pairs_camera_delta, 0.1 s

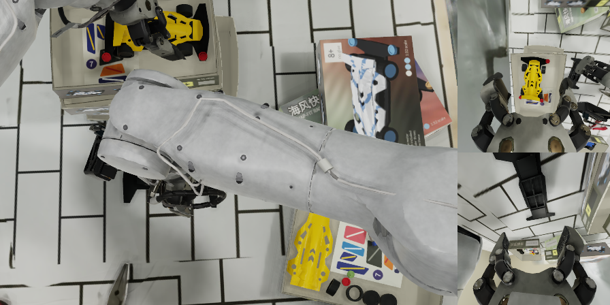R -48 37 878, 14 27 95, 28 -93 23, 100. L -72 -180 797, 44 5 90, 12 99 -12, 106. Camera 940, 0 -22 -97

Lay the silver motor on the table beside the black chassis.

R: position x=+20 y=+0 z=-27 rotation rx=-1.6 ry=+6.0 rz=+6.4 grip=+1 | L: position x=+0 y=+0 z=+0 rotation rx=+0.0 ry=-0.1 rz=+0.0 grip=-1
